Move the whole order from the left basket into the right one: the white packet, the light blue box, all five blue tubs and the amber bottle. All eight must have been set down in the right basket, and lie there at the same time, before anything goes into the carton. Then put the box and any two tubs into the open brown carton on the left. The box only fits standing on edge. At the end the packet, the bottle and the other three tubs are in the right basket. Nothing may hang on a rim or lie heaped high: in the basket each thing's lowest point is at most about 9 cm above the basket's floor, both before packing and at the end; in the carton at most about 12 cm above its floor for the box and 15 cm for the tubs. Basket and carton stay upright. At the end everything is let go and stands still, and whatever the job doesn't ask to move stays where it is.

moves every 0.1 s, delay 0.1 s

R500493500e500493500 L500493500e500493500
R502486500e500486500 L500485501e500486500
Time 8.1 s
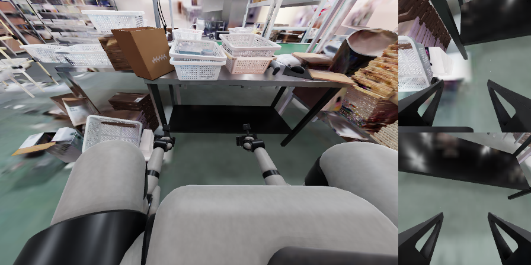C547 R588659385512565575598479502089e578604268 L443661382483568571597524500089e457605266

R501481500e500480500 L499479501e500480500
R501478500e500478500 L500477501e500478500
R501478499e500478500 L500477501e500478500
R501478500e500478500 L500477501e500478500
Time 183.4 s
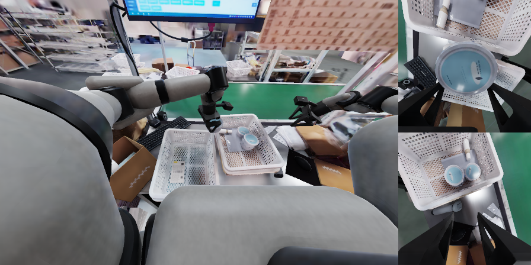C546 R618593359461588526532486594047e618523260 L505597351505600505535503406084e443533303

L428483486500484502500
L428488482499483502500
L427493478498482502500
L430496477498482501500
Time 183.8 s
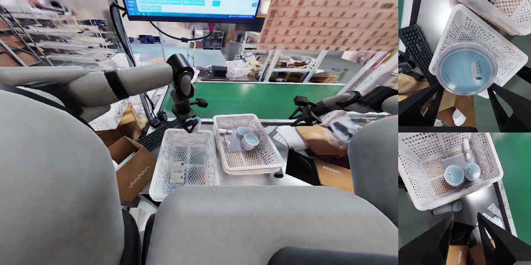C546 R618593359461588526532486594047e618523260 L478590346503600507555504417084e426526290

L432500474496482501500e471476455
L443501477497484501500e482470460
L452497482499486502500
L466493493501490502500
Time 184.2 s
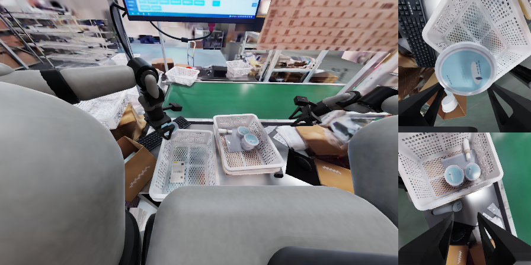C546 R618593359461588526532486594047e618523260 L455591336501600503572501430084e416520276

L477497492500493501500
L490498495500497500500
L495498498e501492495
L498499499e502493498
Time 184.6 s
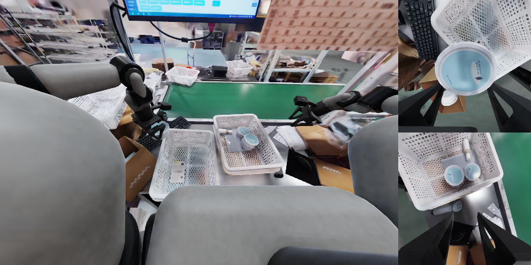C546 R618593359461588526532486594047e618523260 L449591335500600503575502434084e414517271

L499497500
L500496501
L500498500
hold
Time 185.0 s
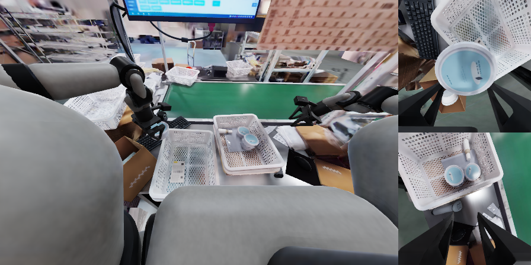C546 R618593359461588526532486594047e618523260 L449591334500600503575502434084e415516271

hold
hold
hold
hold
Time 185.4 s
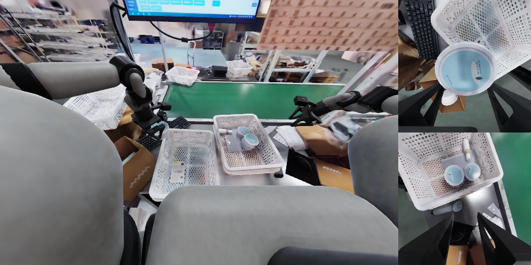C546 R618593359461588526532486594047e618523260 L449591335500600503576502435084e414515270

hold
L490499497499498500500
L480499494499497500500
L459500488500494500500
L446500483500493500500
L437500478498491501500
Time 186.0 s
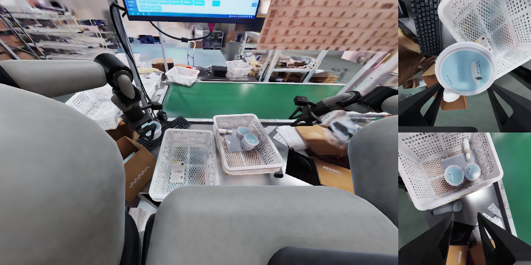C546 R618593359461588526532486594047e618523260 L435590332501600503580501440084e413512262

L435501477498491501500
L443508479498492500500
L449513481498492501500
L467526487498495500500
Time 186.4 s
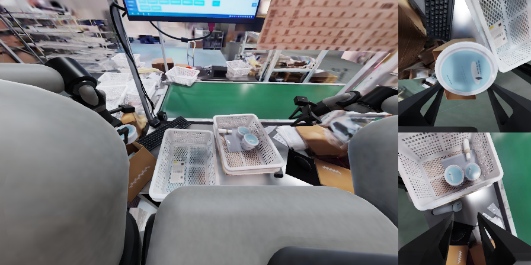C546 R618593359461588526532486594047e618523260 L412591325499600502586502449084e412508252

L480536491499497500500
L491543494
L497544497
L502538499
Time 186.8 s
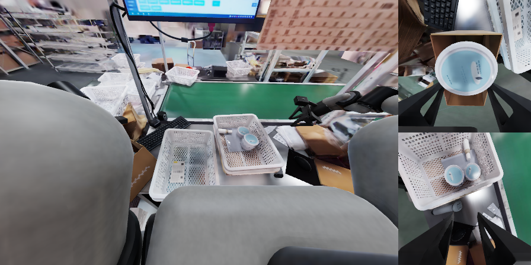C546 R618593359461588526532486594047e618523260 L406606323499600501587501451084e411511253

L502533499
L501530499
L501530499
L501525499
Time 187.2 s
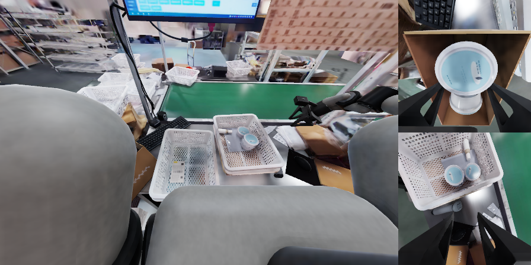C546 R618593359461588526532486594047e618523260 L407618324500600501587501451084e410516257

L501522498
L500512499
L501505499
L500502499
